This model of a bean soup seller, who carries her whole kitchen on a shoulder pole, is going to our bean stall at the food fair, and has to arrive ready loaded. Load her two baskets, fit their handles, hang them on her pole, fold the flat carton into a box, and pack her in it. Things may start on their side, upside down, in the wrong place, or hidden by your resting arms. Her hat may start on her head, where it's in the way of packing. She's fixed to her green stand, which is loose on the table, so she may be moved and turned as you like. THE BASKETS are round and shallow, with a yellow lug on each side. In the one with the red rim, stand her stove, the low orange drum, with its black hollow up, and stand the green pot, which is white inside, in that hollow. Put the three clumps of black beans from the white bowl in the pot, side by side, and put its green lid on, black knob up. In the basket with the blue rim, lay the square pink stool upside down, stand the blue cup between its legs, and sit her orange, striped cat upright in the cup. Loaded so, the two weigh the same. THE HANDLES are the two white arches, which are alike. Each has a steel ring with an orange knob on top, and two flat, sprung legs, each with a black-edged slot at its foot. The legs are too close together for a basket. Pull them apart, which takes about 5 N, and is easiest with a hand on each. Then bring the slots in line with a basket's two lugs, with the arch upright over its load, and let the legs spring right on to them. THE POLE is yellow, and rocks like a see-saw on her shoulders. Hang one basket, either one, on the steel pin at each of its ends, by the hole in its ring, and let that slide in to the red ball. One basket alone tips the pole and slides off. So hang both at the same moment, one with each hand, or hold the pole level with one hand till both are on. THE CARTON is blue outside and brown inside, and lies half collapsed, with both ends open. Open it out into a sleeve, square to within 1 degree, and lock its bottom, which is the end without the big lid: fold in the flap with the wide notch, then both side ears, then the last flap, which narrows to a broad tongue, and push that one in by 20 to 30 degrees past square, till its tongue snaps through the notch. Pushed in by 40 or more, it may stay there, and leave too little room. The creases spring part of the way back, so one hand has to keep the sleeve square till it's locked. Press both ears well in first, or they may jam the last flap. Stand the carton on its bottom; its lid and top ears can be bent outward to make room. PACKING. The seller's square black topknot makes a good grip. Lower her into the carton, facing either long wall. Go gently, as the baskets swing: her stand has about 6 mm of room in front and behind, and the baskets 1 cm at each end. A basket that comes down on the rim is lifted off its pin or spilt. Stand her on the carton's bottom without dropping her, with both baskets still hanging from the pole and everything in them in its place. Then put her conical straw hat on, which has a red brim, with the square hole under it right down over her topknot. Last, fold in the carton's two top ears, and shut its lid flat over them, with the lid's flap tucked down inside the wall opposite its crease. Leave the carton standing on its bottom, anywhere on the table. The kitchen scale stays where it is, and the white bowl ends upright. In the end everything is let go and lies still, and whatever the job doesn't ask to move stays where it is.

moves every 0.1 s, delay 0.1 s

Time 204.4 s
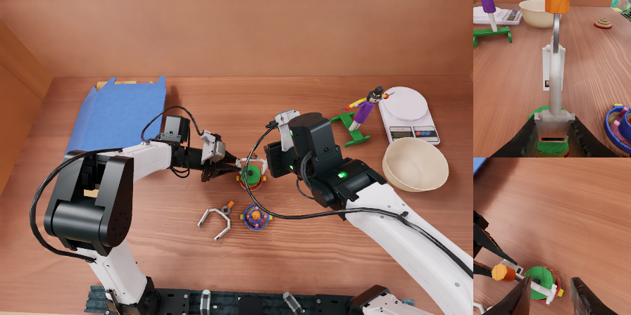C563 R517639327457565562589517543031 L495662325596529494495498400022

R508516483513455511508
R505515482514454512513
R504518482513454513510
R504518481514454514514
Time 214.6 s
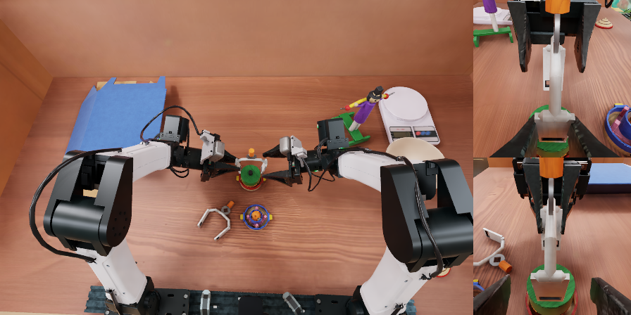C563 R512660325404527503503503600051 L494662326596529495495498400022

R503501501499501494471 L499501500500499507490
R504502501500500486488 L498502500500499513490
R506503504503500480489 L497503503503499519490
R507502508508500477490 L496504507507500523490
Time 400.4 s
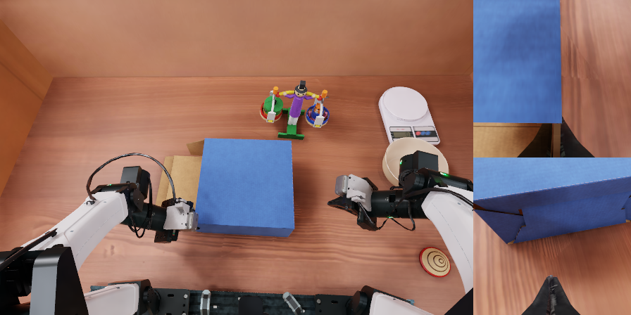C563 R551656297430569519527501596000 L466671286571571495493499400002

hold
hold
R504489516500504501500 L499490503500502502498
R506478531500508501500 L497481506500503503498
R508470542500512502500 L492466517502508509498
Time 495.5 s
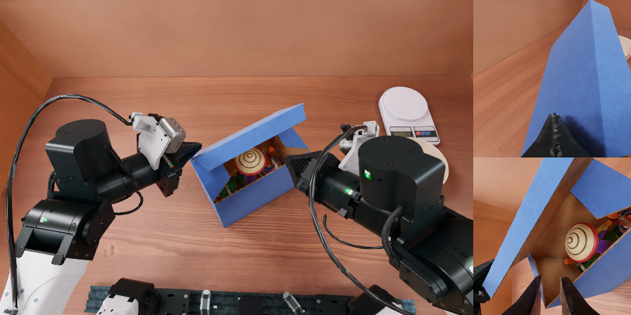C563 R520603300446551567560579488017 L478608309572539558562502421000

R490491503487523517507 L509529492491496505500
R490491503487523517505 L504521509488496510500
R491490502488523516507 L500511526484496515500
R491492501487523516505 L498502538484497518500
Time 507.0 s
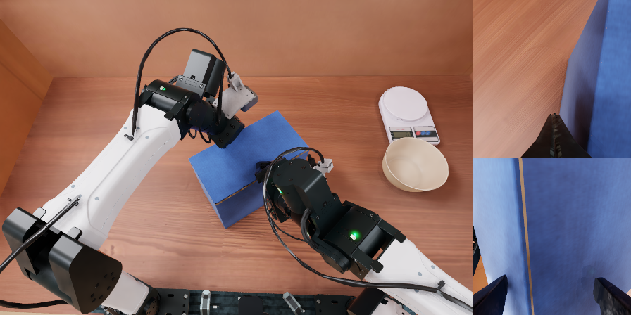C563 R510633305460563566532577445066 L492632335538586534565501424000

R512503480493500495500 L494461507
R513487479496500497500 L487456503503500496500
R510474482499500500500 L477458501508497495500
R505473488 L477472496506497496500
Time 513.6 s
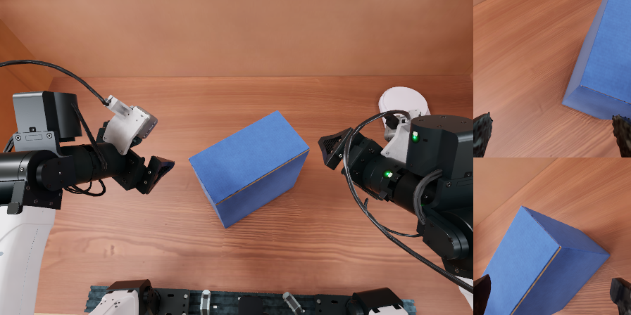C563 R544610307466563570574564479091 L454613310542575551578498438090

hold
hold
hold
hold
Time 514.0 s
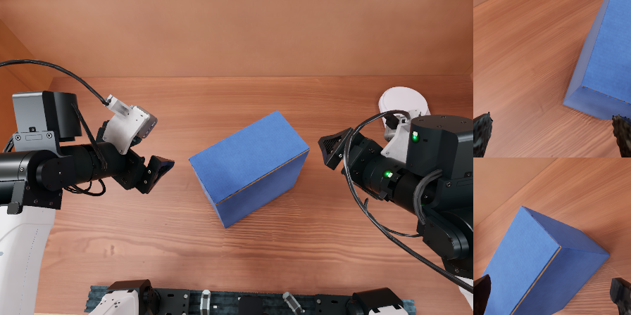C563 R544610307466563570574564479091 L454613311542575551578499438090

hold
hold
hold
hold
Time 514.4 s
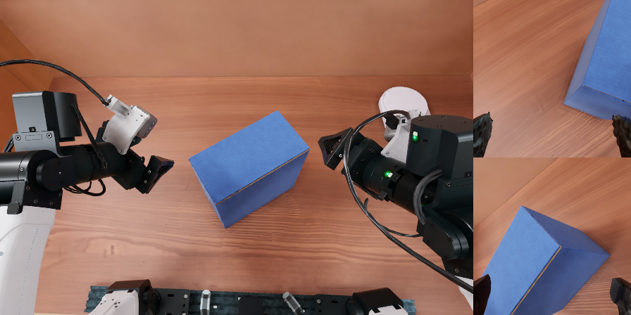C563 R544610307466563570574564479091 L453613311541575551579499438090

hold
hold
hold
hold
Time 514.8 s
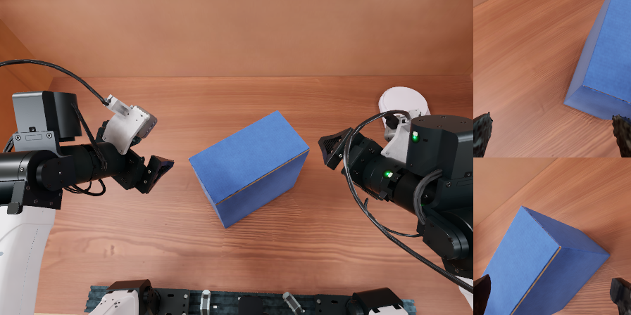C563 R544610307466563570574564479091 L453613311541575551579499438090

done
